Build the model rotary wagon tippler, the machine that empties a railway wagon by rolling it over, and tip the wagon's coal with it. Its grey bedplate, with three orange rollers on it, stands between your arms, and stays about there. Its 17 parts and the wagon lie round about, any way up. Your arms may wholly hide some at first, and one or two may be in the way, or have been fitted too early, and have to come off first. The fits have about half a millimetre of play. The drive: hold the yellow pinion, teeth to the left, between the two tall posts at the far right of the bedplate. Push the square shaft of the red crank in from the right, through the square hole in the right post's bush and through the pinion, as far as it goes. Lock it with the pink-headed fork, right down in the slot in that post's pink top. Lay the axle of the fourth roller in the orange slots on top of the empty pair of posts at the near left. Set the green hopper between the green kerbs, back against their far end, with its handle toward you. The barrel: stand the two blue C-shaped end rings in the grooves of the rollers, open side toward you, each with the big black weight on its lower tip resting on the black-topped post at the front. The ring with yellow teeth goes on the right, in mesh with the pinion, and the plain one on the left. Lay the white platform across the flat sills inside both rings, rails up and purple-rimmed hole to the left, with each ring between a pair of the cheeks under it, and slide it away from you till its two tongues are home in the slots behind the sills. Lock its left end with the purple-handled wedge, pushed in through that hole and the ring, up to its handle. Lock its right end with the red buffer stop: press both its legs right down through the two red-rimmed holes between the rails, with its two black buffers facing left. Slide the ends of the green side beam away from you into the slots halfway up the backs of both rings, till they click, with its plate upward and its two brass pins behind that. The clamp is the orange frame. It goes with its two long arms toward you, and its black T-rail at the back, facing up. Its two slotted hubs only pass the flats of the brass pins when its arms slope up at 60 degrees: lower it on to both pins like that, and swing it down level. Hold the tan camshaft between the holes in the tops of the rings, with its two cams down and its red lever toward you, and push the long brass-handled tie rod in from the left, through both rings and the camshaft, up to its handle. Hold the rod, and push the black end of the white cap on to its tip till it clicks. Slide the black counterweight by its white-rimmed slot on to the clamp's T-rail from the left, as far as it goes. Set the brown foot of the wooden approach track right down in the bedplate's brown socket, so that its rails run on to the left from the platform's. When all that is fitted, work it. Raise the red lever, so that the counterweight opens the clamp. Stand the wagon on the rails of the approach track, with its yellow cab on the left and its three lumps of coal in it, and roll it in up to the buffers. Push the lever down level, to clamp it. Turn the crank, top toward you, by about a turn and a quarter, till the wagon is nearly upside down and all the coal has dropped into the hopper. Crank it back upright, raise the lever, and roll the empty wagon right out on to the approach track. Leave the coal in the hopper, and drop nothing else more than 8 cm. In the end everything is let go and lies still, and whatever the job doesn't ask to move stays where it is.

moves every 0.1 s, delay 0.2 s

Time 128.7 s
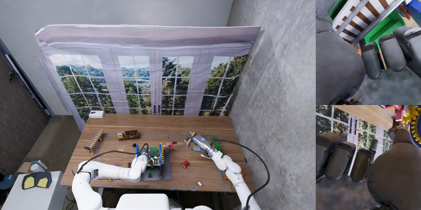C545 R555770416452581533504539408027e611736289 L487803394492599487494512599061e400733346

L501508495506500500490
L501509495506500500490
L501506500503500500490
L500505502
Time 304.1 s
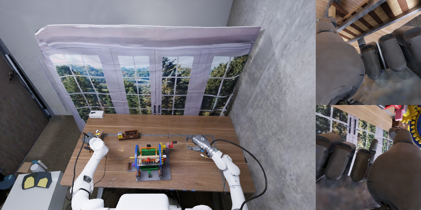C545 R554770416452581532505539408029e602751289 L364808449506598521404500528047e395747330

hold
hold
L499483499
L499466499
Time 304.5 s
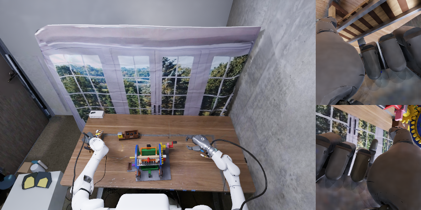C545 R554770416452581532505539408029e602751289 L364808449506598521404500528047e394747330

L511467495502507500490
L525479488503514500490
L526497482500513500490
L527499481500513500490
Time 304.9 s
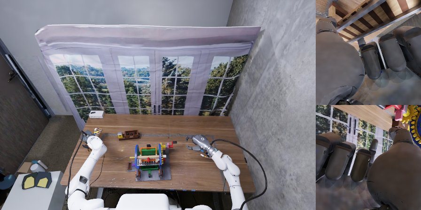C545 R554770416452581532505539408029e602751289 L366799447507598520405500532047e389745326

L529493482502515500490
L525495483502513499490
L526496482501513499490
L527494480501515500490
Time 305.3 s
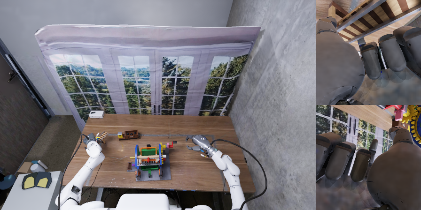C545 R554770416452581532505539408029e602751289 L376799438512598518413501549047e381745314

L524493483502513500490e490497474
L524494482502513500490e491497474
L527494480501514500490
L524495482501512500490
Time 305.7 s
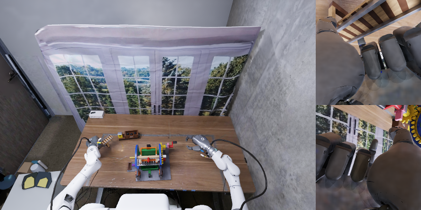C545 R554770416452581532505539408029e602751289 L386799431516597517424501564047e376743303

L524494483501513500490
L527494480502515500490
L524493483502513500490
L524495482501512499490
